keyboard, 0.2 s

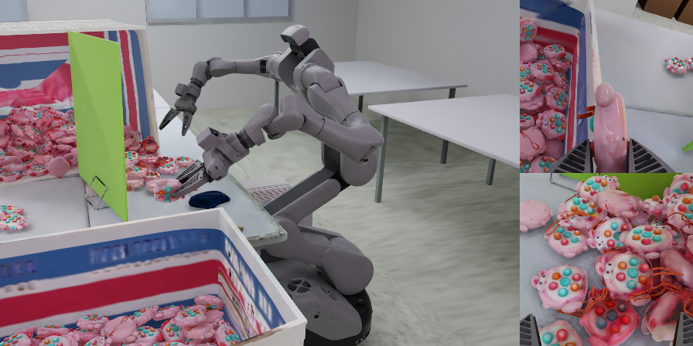R -398 609 2230, -39 73 -57, -86 -8 50, 119. L -240 543 1352, -80 60 -1, -25 -32 91, 30. Base. Camera 760, 0 34 94, 100 0 0

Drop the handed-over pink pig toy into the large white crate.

L> d2 f18 s45 k2 q4 j2 x30
